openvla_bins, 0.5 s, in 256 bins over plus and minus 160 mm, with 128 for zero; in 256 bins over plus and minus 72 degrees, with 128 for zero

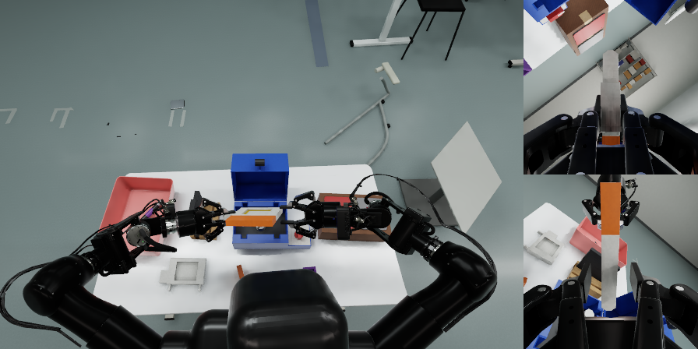R 66 119 867, -96 3 26, -7 -99 -15, 44. L -93 127 901, 93 -11 36, -6 -99 -14, 19. Camera 1157, -1 -49 -87

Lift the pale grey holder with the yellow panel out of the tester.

110 128 132 127 129 128 129 128 128 128 128 128 128 0
